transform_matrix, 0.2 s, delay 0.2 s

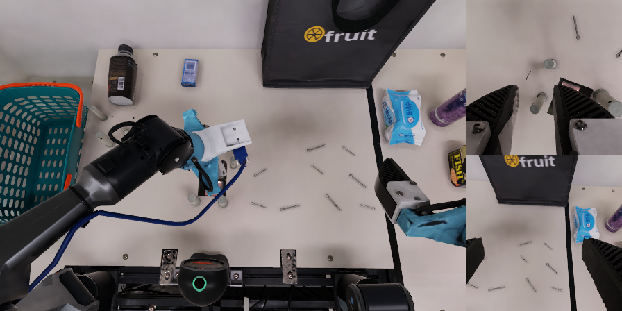R 199 -282 332, 77 2 -64, 4 -100 2, 96. L 284 18 109, 23 -26 -94, -94 -31 -15, 33. Camera 107 -24 691, 29 1 -96, 1 -100 -1
right matrix: 0.636 0.040 0.770 0.199 0.043 -0.999 0.017 -0.282 0.770 0.022 -0.637 0.332; gripper: 0.096
left matrix: 0.248 -0.940 0.232 0.284 -0.915 -0.307 -0.263 0.018 0.318 -0.147 -0.937 0.109; gripper: 0.033

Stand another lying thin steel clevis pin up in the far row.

right matrix: 0.636 0.040 0.771 0.199 0.043 -0.999 0.016 -0.282 0.771 0.023 -0.637 0.332
left matrix: -0.006 -0.944 0.331 0.293 -0.996 -0.025 -0.089 0.080 0.092 -0.330 -0.940 0.102
